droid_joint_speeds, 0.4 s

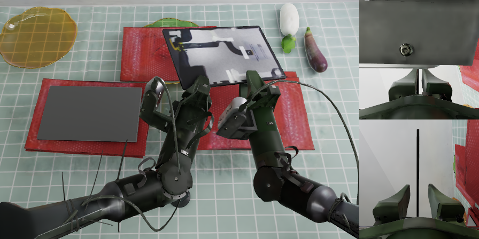R joints 44 82 -34 48 -52 -107, 361 -126 249, 99 14 -2, -6 26 -96, 32. L joints -65 93 -63 -78 -49 -14, 338 -28 278, 95 -27 -14, -7 27 -96, 6. Camera -8 1 813, 45 2 -89, 1 -100 -2

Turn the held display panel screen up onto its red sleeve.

[-0.01, 0.00, 0.00, -0.02, 0.02, 0.02, 1.00, 0.00, 0.00, 0.00, 0.00, 0.00, 0.00, 1.00]
